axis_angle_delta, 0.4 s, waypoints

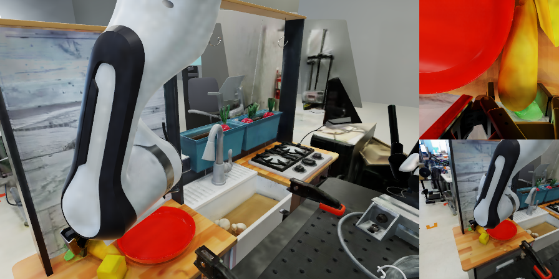R 653 199 17, 33 10 -94, -29 96 0, 51. Camera 167 304 416, 68 -65 -34, -69 -73 0

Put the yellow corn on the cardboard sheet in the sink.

position: -0.2 -0.1 0.0; rotation: -0.36 0.86 -0.37 0.2; gripper: 5.1
